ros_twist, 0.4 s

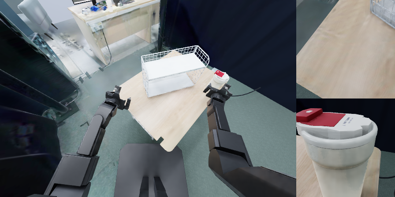R 613 -449 102, 87 -47 -12, -48 -88 -1, 99. L 535 193 112, 82 -19 -54, -32 -94 -16, 100. Base. Camera 220 25 625, 50 0 -87, 1 -100 0

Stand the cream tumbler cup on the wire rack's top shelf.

right_twist: {linear: {x: 0.149, y: -0.079, z: -0.022}, angular: {x: 0.02, y: 0.01, z: -0.02}}
right_gripper: {position: 0.099}
left_twist: {linear: {x: 0.000, y: 0.000, z: 0.000}, angular: {x: 0.00, y: 0.00, z: 0.00}}
left_gripper: {position: 0.099}
cmd_vel: {linear: {x: 0.000, y: 0.000}, angular: {z: 0.000}}
